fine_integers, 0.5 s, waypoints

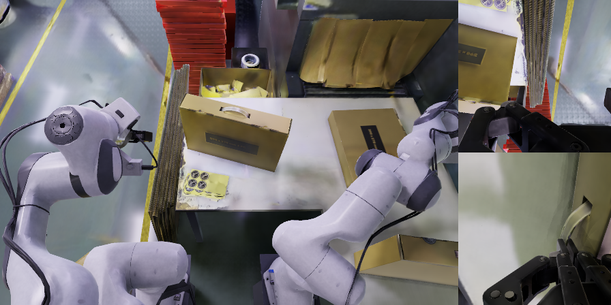R 522 -851 54, 31 10 -95, -1 99 11, 6. L 347 283 406, 49 -2 -87, 3 100 0, 87. Camera -101 16 1100, 50 -3 -87, -2 -100 2
52169,-85125,5394,124,28225,1533,556,34713,28328,40622,361,26308,-122,8736

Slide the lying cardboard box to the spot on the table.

52383,-85298,5830,524,28289,1491,21,34713,28329,40625,360,26307,-122,8737
